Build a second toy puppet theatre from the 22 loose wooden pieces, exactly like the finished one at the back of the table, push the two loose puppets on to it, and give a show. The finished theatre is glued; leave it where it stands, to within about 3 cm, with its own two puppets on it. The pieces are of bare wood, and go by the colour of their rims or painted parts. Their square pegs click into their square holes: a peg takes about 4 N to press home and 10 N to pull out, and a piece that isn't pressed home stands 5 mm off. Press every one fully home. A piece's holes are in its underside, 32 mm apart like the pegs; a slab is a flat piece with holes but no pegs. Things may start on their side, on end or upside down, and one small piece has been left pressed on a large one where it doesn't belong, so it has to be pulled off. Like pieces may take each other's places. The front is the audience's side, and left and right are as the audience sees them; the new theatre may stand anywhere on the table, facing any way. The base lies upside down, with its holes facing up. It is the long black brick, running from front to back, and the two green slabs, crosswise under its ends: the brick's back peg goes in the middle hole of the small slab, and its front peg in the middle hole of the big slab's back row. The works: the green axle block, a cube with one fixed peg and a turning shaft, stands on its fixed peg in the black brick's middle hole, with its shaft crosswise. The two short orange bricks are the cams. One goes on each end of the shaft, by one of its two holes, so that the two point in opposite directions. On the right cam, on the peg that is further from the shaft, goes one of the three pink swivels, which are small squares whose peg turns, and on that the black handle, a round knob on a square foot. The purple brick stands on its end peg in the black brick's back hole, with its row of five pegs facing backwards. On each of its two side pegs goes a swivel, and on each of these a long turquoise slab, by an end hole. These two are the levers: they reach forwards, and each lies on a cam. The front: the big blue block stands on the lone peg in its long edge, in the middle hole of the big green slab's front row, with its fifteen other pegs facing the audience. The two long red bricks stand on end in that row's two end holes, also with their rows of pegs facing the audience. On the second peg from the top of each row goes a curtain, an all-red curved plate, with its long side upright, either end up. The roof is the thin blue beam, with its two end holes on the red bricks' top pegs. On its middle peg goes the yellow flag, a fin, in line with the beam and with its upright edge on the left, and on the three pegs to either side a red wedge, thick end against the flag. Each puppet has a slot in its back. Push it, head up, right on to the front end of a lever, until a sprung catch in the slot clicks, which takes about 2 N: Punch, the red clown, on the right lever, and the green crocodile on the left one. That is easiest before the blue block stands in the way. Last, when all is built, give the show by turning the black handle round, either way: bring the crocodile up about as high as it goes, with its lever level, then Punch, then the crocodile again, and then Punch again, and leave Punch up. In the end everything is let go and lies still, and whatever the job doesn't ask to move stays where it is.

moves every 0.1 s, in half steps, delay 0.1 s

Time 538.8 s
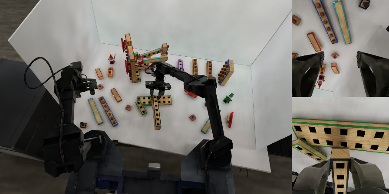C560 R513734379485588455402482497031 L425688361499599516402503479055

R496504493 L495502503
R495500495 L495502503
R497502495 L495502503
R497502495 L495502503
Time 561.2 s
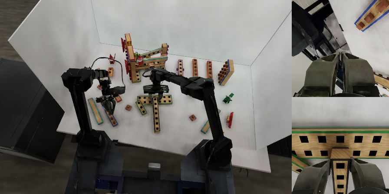C560 R514740379500596472400499496031 L454722349517562423548563561002

R493510489 L538506520505496486500
R493510487 L538506520505496485500
R493508489 L537506518505496485500
R496508491 L538506520505496486500
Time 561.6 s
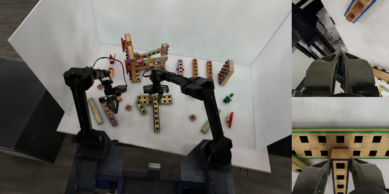C560 R514740379500596472400499496031 L459723351525561425551558564002

R493508489 L537504518505496486500
R494508491 L538504520507496486500
R491508490 L538504520507494486500
R495510487 L538506520505494486500
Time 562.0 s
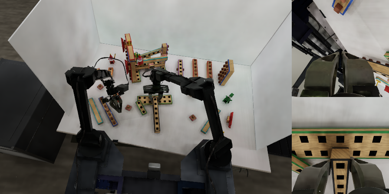C560 R514740379500596472400499496031 L465725354533560427553552567002

R495510489 L538506522505494486500
R493510489 L538504522507494486500
R493508489 L529500518506498490500
R495510489 L527500518506498490500
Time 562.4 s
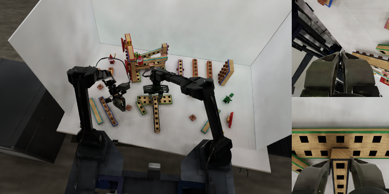C560 R514740379500596472400499496031 L470726356541558430554547570002

R495508489 L531502519506496488500
R493508489 L536502520507494488500
R493508489 L536502524507494488500
R493510489 L536502524507494486500
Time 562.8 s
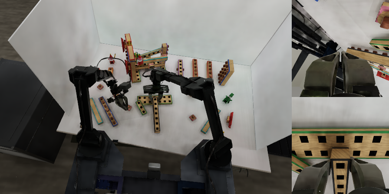C560 R514740379500596472400499496031 L474727359547557432554542573002

R493510487 L536502524507494486500
R493508489 L527500518506496490500
R491508490 L529500518506496492500
R495508489 L532500521506494490500
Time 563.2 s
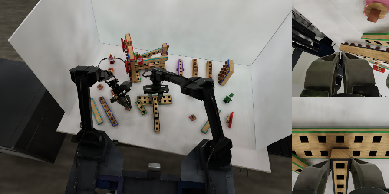C560 R514740379500596472400499496031 L479728362553555436553537576002

R493508489 L535500525507494488500
R493510489 L535502527507494488500
R493510489 L535500527507492488500
R493510489 L538502524507492488500
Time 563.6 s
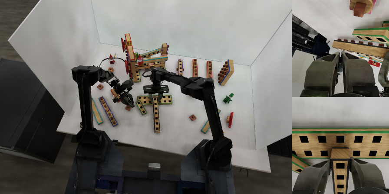C560 R514740379500596472400499496031 L483729365560553440552532579002

R493508489 L529498520506496490500
R493508487 L527498520506496492500
R493510489 L528500524506494490500
R493508489 L533500527508492490500
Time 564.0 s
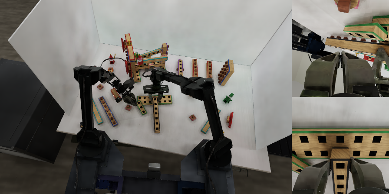C560 R514740379500596472400499496031 L487730368565551443550528582002

R493510487 L535500527510492489500
R493510489 L535500527510492489500
R491508490 L535500529508492490500
R493510489 L526496523506494492500
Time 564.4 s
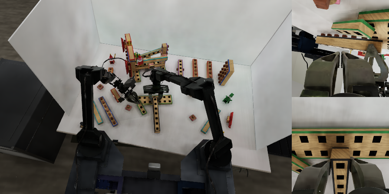C560 R514740379500596472400499496031 L492731372571549449546522586002

R493508489 L524498523506494492500
R493508489 L528498524506494490500
R493510489 L531500528508492490500
R493508489 L532500530510492489500
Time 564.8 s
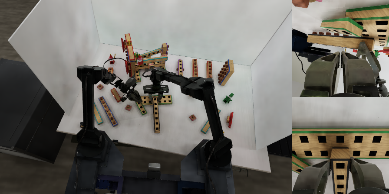C560 R514740379500596472400499496031 L495732375576546454543518588002

R494508491 L531498528508492492500
R493510489 L526496523506494492500
R493506489 L524494523507494494500
R495510487 L522496526509494494500
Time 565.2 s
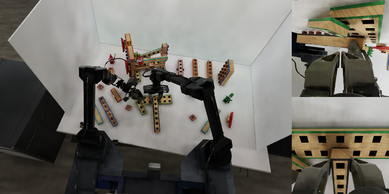C560 R514740379500596472400499496031 L498733379580544459539514591002

R494508491 L523496521509494494500
R492508492 L523496519507494494500
R493510489 L521496520505494495500
R493508489 L519496518505496495500
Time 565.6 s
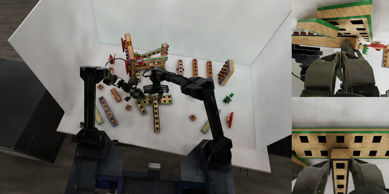C560 R514740379500596472400499496031 L501734382583543464535510593002

R491508490 L518494516505496495500
R495510487 L515494513
R493510487 L515494511
R491508490 L512498509
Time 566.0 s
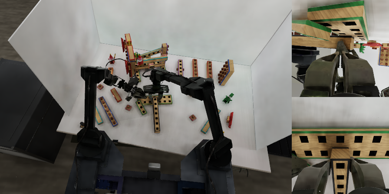C560 R514740379500596472400499496031 L502734383585541467533509594002

R491508490 L511502510
R493510489 L512500509505500497500
R493508489 L512500509
R494508491 L512500509
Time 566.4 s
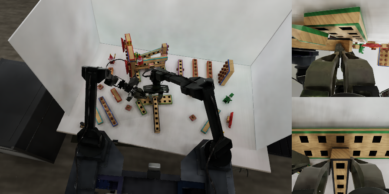C560 R514740379500596472400499496031 L502736384585541467532508594002

R491508490 L512500509503498497500
R495508489 L512500509
R493508489 L512502509
R494508491 L512500509506500499500
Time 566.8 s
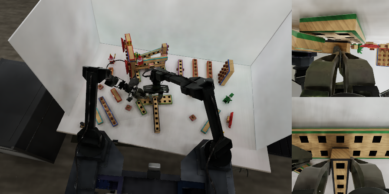C560 R514740379500596472400499496031 L503737385586541469531507595002

R493510487 L512498507
R491508490 L510494506
R493508489 L512492506
R494508491 L510492506
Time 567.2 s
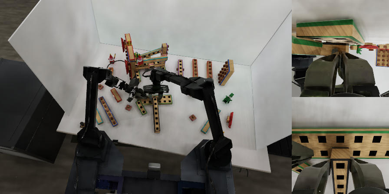C560 R514740379500596472400499496031 L504739386586541470531506595002

R491508490 L509492504
R491508488 L509492504
R493508487 L508490506
R493508489 L509490504
R494508491 L507492504
R494508491 L507490504
R493510487 L509490504
R493510489 L510490506
R491508490 L509490504
R494508491 L510492506
R493508489 L511490504
R493508489 L509490504
R493508489 L508490506
R493508489 L511490504
R493508489 L509490504
R494508491 L509490504
R493510487 L510490506
R493508489 L508490506
R493508489 L507490504
R495508489 L507492503
R493510489 L507492503
R494510491 L507492503
R493508489 L503494505
R493508487 L502494510
R494508491 L498500509
R493508489 L496500507502500500500
R494508491 L496500507
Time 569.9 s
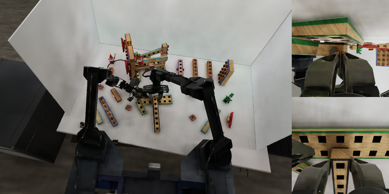C560 R514740379500596472400499496031 L504738386586541470531505595002

R494508491 L494502508
R493508489 L490504511
R493508489 L488502511502498500500
R491508488 L490502511
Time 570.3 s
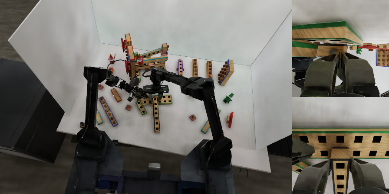C560 R514740379500596472400499496031 L503739387586541470531505595002

R493508487 L492502510
R493508489 L496504507
R491508490 L497504507
R493510489 L497504505
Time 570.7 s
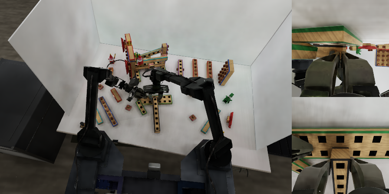C560 R514740379500596472400499496031 L503740387586541470531504595002

R493508489 L495508505
R493508489 L496506507
R493506489 L496506507
R493508489 L496506507
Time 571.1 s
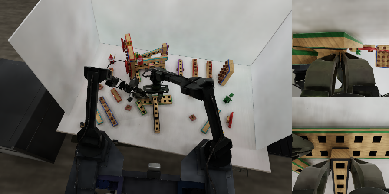C560 R514740379500596472400499496031 L503741387586541470531504595002

R494508491 L496506507
R493508489 L496506509501496498500
R494508491 L496504509
R495510489 L496502507
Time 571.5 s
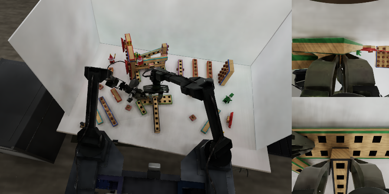C560 R514740379500596472400499496031 L503742387586541470531504595001

R494508491 L497502503
R493508489 L497500505
R493510489 L494500508
R493508489 L495502505
R495508489 L495502505
R493510489 L497500505
R494510491 L496500507
R493510489 L495502505
R493508489 L497502503
R493510489 L495500505500498502505
R493508489 L495500505500498500505
R493510489 L495500505
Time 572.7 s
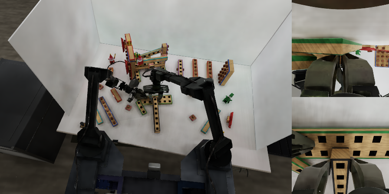C560 R514740379500596472400499496031 L503742388587540471531503595001

R493510489 L495502503
R493508489 L497500503
R493508489 L495502503
R493508489 L495502505
R493508489 L495500505
R493508487 L494504501
R491508490 L495500503
R493510489 L495500503
R493508489 L495502503
R494508491 L497502503
R493508489 L500500500
R493508489 L500500500
R493508489
R493508489
R492504492500498502490 L497510495499500502500
R493500497 L493520489497502505500
R491496496 L492528481495502505500
R491494498502500501490 L489536480496502509500
R492492502 L488546474494502512500
R490492502 L486546475493504512500
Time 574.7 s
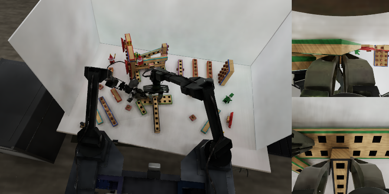C560 R514740379500596472400499496031 L503743388587540471530503595002

R489484507505500503490 L486544476494504512500
R485476508505500505490 L486544476494502512500
R484474510505500505490 L488546474494504512500
R482468510508500506490 L486544476494502512500
R481464515508500506490 L488546474493504512500
R479458515508500508490 L488544474493502512500
R479454515510500508490 L486546475493502512500
R476450520510500508490 L486544476494502512500
R477444518510500508490 L486544475494504512500
R477440518510500508490 L486546476493502512500
R477436518510502508490 L487546472493504512500
R477430516510500508490 L485546473493504512500
R481430515510500508490 L486546475494504512500
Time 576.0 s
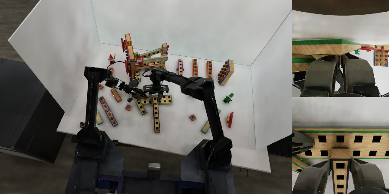C560 R514740379500596472400499496031 L503742388587539471530503595002

R485430514510500506490 L488546474494504512500
R486432511510498506490 L489540478494502512500
R486434509508498506490 L489538480494502512500
R486432511510498506490 L490536482496502509500
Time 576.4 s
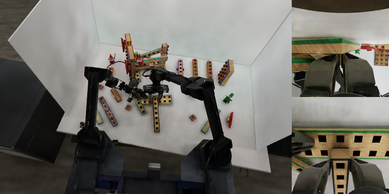C560 R514739379500596471400499496031 L503742388587539471530503595002

R486434511510498506490 L492532485496502509500
R487434513510498506490 L491528488496500509500
R484436512510498506490 L489526490498500509500
R482434512510498508490 L489526490498500509500
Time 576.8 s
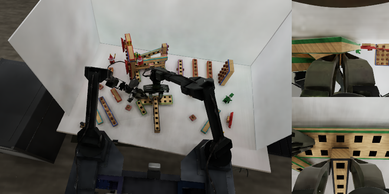C560 R515739379501595470400500497031 L504742387587539470531503595002

R485434514510498508490 L488524494498500509500
R482436512510498508490 L488522493497498507500
R486438511510498508490 L491520496497500507500
R484436510510496508490 L489516496497498505500
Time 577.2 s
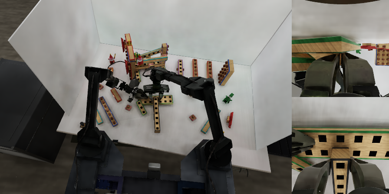C560 R515738378502595470400501497031 L504742387587539470531503595002

R484436510510496508490 L492512500
R484438512510498508490 L490512500
R484438510508496508490 L492510500499498504500
R483440508508498508490 L492512502
R484442510508498508490 L490514500
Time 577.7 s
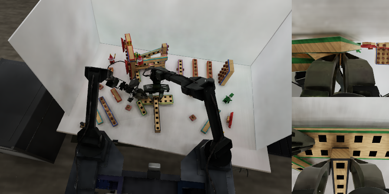C560 R515737378502595470400501497031 L504741387588538470531503595002

R482442510510498508490 L490516500
R482442510510498508490 L490514502
R482442510508498508490 L492514500
R482444510508498508490 L490514500
R482444510510498508490 L490516500499498506500
R482444512510498508490 L490516500499498506500
R482442512510498508490 L490516500
R484448512511498510490 L491522498499500506500
R486456511511498510490 L490530492498500509500
R491460512511498510490 L491534488498500509500
R491460512511498510490 L492538483496502509500
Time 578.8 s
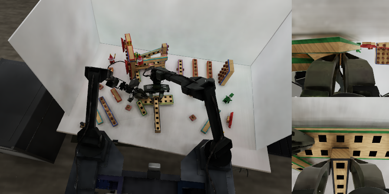C560 R515738378502595470400501496031 L504741387588538470531503595002

R493462514511498510490 L492542481496502509500
R493462516511500510490 L489544480496502511500
R493464516510500508490 L489546480495502514500
R493466516510500508490 L490550474495504514500
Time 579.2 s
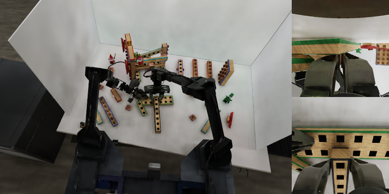C560 R516739378500596471400499496031 L504742387588538470531503595002

R496468517510500508490 L489556472495506514500
R495470515510500508490 L486560468493506514500
R492462518510502508490 L486560468493504514500
R490456519510500508490 L489556470493504514500
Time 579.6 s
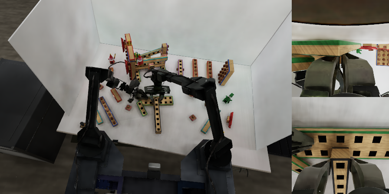C560 R516740378499596471400498496031 L504743387587538470532503595002

R489452523512502507490 L487558470493504514500
R487450524512502509490 L487556472493504514500
R489448523512502509490 L489558470493504514500
R487446526512502509490 L487556470493504514500
R487448524511502510490 L489558470493504514500
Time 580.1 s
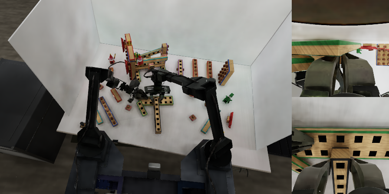C560 R516740378499596472400498496031 L504742387587538470532503595002

R489448523513500511490 L489558470493504514500
R500500500500500500490 L500500500500500500500
R500500500 L500500500500500500500
R501494504 L499506494
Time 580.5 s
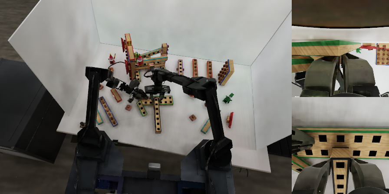C560 R516739378498596472400497496031 L504742387588537470531503595002

R499492504 L499506494
R501494504 L499506494
R499492504 L499500496
R497492503504500499490 L500498490
R497492505 L502494489
R496492501503498497490 L503492485
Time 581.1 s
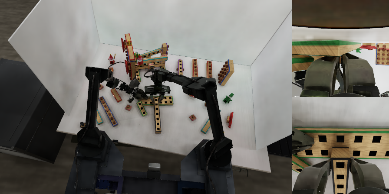C560 R516740378498596472400497496031 L504742387588537470531503595002

R497492503 L505492485
R496492501 L508494480
R497492507 L506496480
R495490505504502499490 L509494477
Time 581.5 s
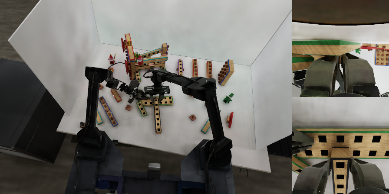C560 R516740377500596472400499495031 L504742386588538471530504595002

R496492507 L507502478
R496492507 L506508480
R496490509506500499490 L506512482499506502500
R496492507 L506516480497506503500
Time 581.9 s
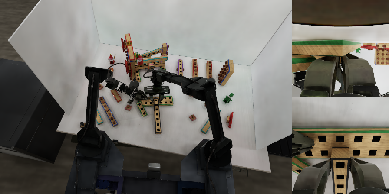C560 R516740377501596473400500496031 L504742385588538472529502596002

R496490507 L504526472495506505500
R496490509 L499532471496506507500
R495490505 L501532469494508508500
R496490507 L498538466494506510500
R494490508 L495546462493508512500
R496490507 L495546460493508512500
R496490509 L495552460491508514500
R496488509 L494556456491508514500
R496488507 L491562455491508516500
R496490507 L491562455491508516500
R494484510506500501490 L493560454491508514500
R493480512507500503490 L492560457491508514500
R494480512507500503490 L492560457491508516500
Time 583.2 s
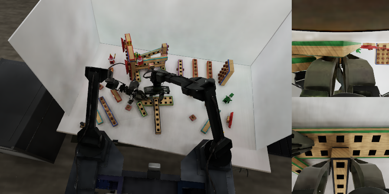C560 R516740377502596473400501496031 L504743385588537472530502596002

R490478511507500503490 L492558457491508516500
R491472512507498503490 L494558456491508514500
R490470517509500502490 L492560457491508516500
R486468518509500504490 L492560457491508516500
R486464520510500506490 L492558457491508514500
R486460520510500506490 L492558457491508514500
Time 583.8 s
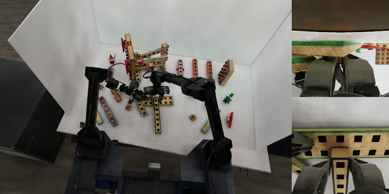C560 R515740377502596473400501495031 L504743385588537472530502596002

R485458522510500506490 L492558457491508516500
R483456523512500507490 L492560457491508516500
R483452524512500507490 L492558457491508514500
R483454524512500507490 L492558457491508514500
R483452523512500507490 L492558457491508514500
R483454523512500507490 L492560457491508516500
R483452523512500507490 L491560455491508516500
R481450525512500507490 L492558457491508516500
R481450525512500507490 L492560457491508516500
R481450525512500507490 L492560457491508516500
R483452524512500507490 L492558457491508514500
R483452524512500507490 L492560457491508516500
R500500500500500500490 L500500500500500500500
R500500500500500500490 L500500500500500500500
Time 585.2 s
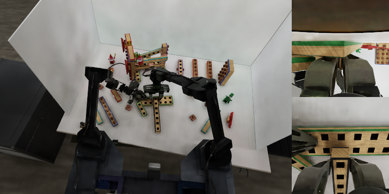C560 R515737378501597475400500495031 L504743385589537472529502596002

L498508492
R499496502 L502506491
R499494502 L502506489
R500496502 L500488492
L500472490
R500496502 L487462478499506506500
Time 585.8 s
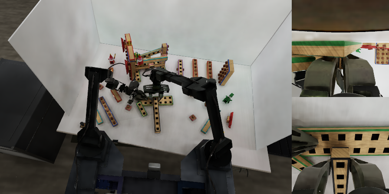C560 R514737378501597474400500496031 L504742385588537472529502596002

R499494502 L472456468498510509500
L468466466498510509540
L470478468497508507540
L475484471497508507532
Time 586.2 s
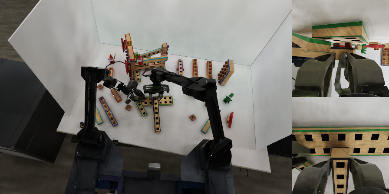C560 R514737378501597474400500496031 L500738381585542467534504594026

L477486472497508507512
R500496502 L482484475499508504500
L480488476499506504500
R499496502 L479486470497508507500
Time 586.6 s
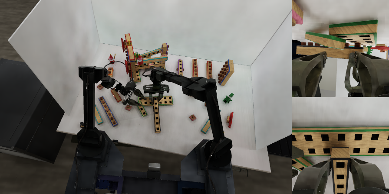C560 R515737378501597475400500495031 L496737377582544463538506592047

R498496500 L476486469497508507500
R499496502 L474486469497508507500
L474488469497508507500
L477488471497508507500
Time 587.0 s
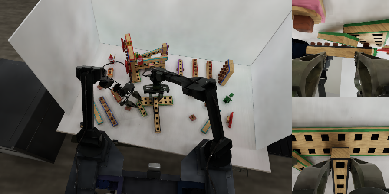C560 R515737378501597475400500495031 L492736372578547459542508590047

R498496500 L477488471497508507500
L475488471497508507500
L475486471497506507500
R498496500 L476488469497506507500
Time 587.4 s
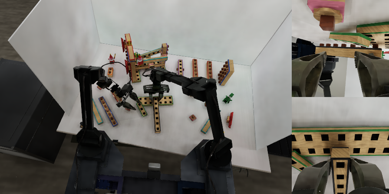C560 R515737378501597475400500495031 L488735368574550455546511588047

L474488469497508507500
L474490469497508507500
R499496502 L476490469497508507500
L476488469497506507500
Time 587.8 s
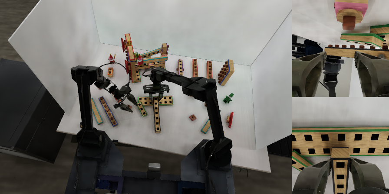C560 R515737378501597475400500495031 L484734364570552451550513586047

L476486469497506507500
L476486469497506507500
L476486469497508507500
L478488468496508507500
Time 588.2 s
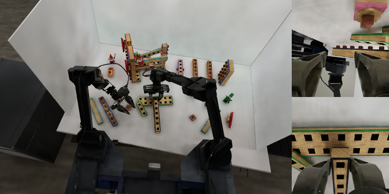C560 R515737378501597475400500495031 L480733360566554448553515583047

L478486466496506507500
L477488464496508507500
L479488470497506507500
L468464444492512510500
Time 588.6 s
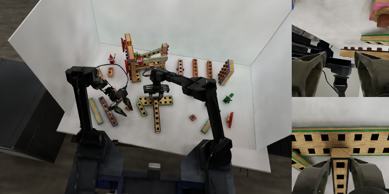C560 R515737378501597475400500495031 L476732355561556445556518581047

L461442419489516515500
L494414423487510507500
L531396439485502497500
L562390459485498487500
